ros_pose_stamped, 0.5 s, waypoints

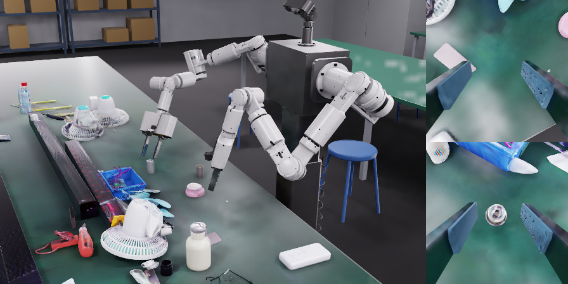R 554 -317 85, 40 31 -86, 61 -79 0, 53. L 449 199 157, 23 -14 -96, -50 -86 0, 63. Camera 991 1675 880, -32 -88 -34, -94 34 0
right_pose: {position: {x: 0.5542, y: -0.3174, z: 0.0854}, orientation: {x: -0.913, y: -0.312, z: -0.248, w: 0.086}}
right_gripper: {position: 0.0534}
left_pose: {position: {x: 0.4488, y: 0.1988, z: 0.1575}, orientation: {x: 0.957, y: -0.258, z: 0.129, w: 0.036}}
left_gripper: {position: 0.0629}

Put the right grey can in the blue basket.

right_pose: {position: {x: 0.5513, y: -0.3118, z: 0.0473}, orientation: {x: -0.913, y: -0.312, z: -0.248, w: 0.086}}
right_gripper: {position: 0.0536}
left_pose: {position: {x: 0.4489, y: 0.1986, z: 0.1575}, orientation: {x: 0.957, y: -0.258, z: 0.129, w: 0.036}}
